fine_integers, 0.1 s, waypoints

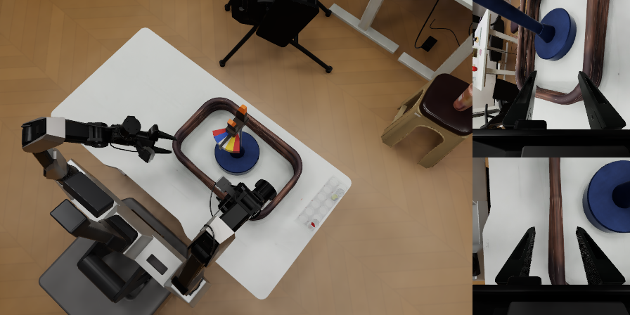R 317 -254 153, 6 67 -74, 100 -8 1, 53. L 328 1 181, 52 -70 -50, -71 -3 -70, 53. Camera 120 -469 1435, 24 19 -95, 62 -78 0
31736,-25412,15345,-18708,-17398,-7270,5286,32847,139,18126,-16113,21848,-15774,5284

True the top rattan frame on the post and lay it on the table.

33048,-25131,13745,-18093,-17346,-7334,5161,33407,-2485,17526,-15731,22238,-15737,5138
